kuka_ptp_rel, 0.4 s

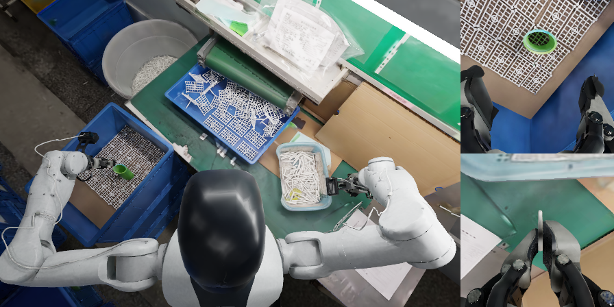R joints -91 57 47 -113 -59 -35 -23, 231 -504 90, 0 10 -100, 100 -4 -1, 4. L joints 70 5 -67 -96 -6 -3 -62, 385 524 95, 27 -2 -96, -8 -100 0, 91. Camera 69 -35 1124, 31 0 -95, -4 -100 -2

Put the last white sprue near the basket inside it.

R: PTP_REL {A1 -5.09, A2 10.40, A3 14.18, A4 -4.55, A5 19.14, A6 -3.14, A7 8.15}
R: GRIP(1.1)
L: GRIP(91.6)
